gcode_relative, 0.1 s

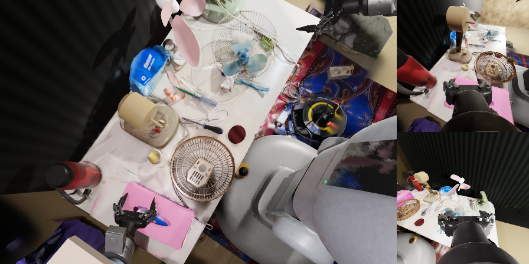R 290 -463 263, 76 28 -59, 35 -94 -1, 103. L 397 271 140, 25 -55 -80, -92 -40 -1, 85. Camera 274 124 1071, 9 -14 -99, -84 -55 0

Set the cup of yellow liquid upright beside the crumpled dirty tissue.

T2 G91 G1 X5.3 Y-10.2 Z-6.1 A0.6 B0.3 C-1.7 S84.1
